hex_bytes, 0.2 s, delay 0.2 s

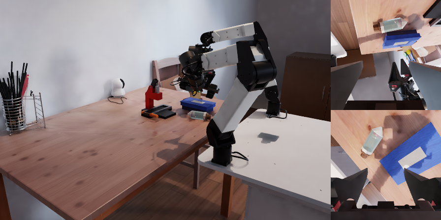R 198 361 1396, -5 97 -25, -25 23 94, 69. L 146 323 1145, 22 61 76, -88 -20 42, 70. Camera 502, 0 33 94, 100 -1 0

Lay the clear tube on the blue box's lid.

85B73788776C7B599633A7FF80E7FE800800800335
